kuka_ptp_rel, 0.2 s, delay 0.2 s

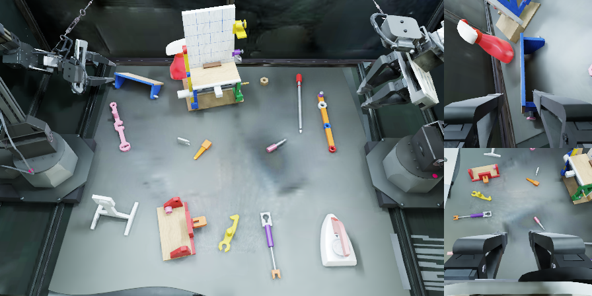R joints 1 -53 31 -2 72 2, 1 -258 322, 1 62 -78, 100 0 1, 25. L joints 106 12 49 -76 64 -154, 316 362 74, 26 -84 -47, -62 23 -75, 35. Camera -428 0 810, 54 2 -84, 2 -100 -1

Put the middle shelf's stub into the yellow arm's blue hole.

R: PTP_REL {A1 0.40, A2 -0.23, A3 0.27, A4 -0.38, A5 -0.23, A6 0.77}
R: GRIP(25.6)
L: PTP_REL {A1 0.05, A2 0.06, A3 -0.03, A4 0.05, A5 0.02, A6 0.03}
L: GRIP(35.6)
